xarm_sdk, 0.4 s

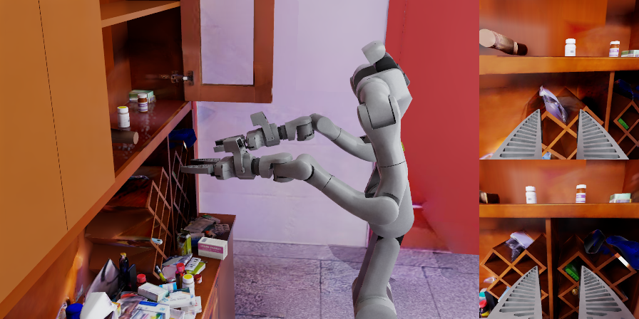R 541 -119 444, 97 11 -23, 11 -99 0, 67. L 591 144 458, 96 -24 -14, -25 -97 1, 60. Camera 175 1778 1093, 14 -93 -34, -99 -15 0
right.set_servo_cartesian([541.1, -119.1, 443.7, -179.6, -76.7, 6.1])
right.set_gripper_position(476)
left.set_servo_cartesian([591.0, 144.3, 457.6, 176.8, -82.0, -11.1])
left.set_gripper_position(425)

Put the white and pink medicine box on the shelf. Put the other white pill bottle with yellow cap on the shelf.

right.set_servo_cartesian([506.4, -86.0, 322.6, -180.0, -68.5, 1.8])
right.set_gripper_position(516)
left.set_servo_cartesian([574.9, 180.8, 340.1, 178.6, -75.8, -7.9])
left.set_gripper_position(388)
